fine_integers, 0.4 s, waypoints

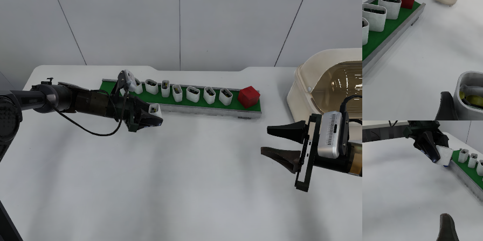R 231 -154 259, 43 85 -30, 90 -43 6, 46. L 367 101 164, 10 -88 -46, -90 -28 34, 48. Camera -13 33 677, 58 0 -82, -1 -100 0
23131,-15419,25894,-17899,-11760,-13655,4620,36745,10089,16392,18450,-10850,7851,4757

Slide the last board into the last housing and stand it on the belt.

22914,-16263,25676,-18318,-11937,-13759,4626,40846,13841,15187,19290,-10424,8382,312
